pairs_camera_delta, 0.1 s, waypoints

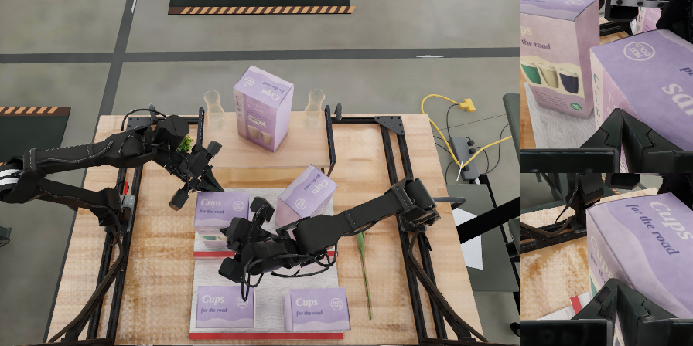R -81 137 778, -76 -14 63, 43 -84 33, 0. L -98 47 820, 79 57 24, -46 80 -39, 0. Camera 1023, -1 -42 -91

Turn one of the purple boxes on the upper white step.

R: position x=-3 y=+1 z=+8 rotation rx=+0.3 ry=+0.1 rz=+0.7 | L: position x=-2 y=+9 z=+4 rotation rx=-0.2 ry=+0.6 rz=+0.3
